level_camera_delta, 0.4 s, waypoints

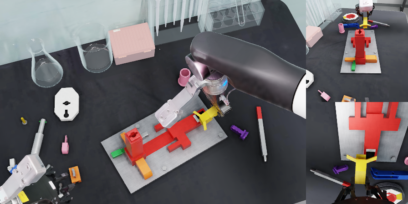R 158 994 466, 18 98 4, -53 6 85, 20. L -198 985 275, 62 62 47, 58 5 -82, 21. Camera 1089, 0 90 44, 100 0 0

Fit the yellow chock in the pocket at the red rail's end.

R494512522512498490480 L500500499500500500499
